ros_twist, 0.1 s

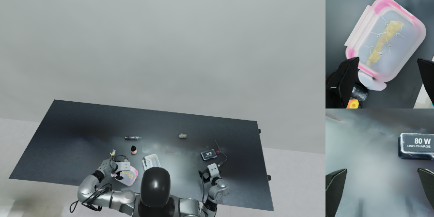R 238 -275 107, 72 32 -62, 40 -92 -2, 82. L 194 232 75, 4 -29 -96, -99 -16 0, 69. Camera -98 -9 1217, 57 2 -82, 7 -100 2

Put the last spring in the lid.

right_twist: {linear: {x: 0.000, y: 0.000, z: 0.000}, angular: {x: 0.00, y: 0.00, z: 0.00}}
right_gripper: {position: 0.082}
left_twist: {linear: {x: 0.005, y: -0.005, z: 0.019}, angular: {x: 0.00, y: 0.00, z: 0.00}}
left_gripper: {position: 0.081}
